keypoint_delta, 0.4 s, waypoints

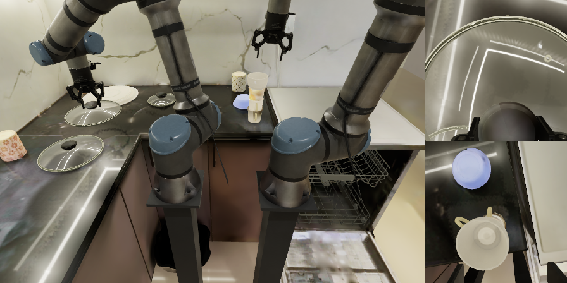R 217 294 990, -7 100 4, 97 8 -23, 87. L -537 465 962, 0 100 -2, 97 1 23, 62. Camera 579, -1 57 82, 100 3 0

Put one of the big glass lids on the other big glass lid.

R501499500 L467506330454499506544499498
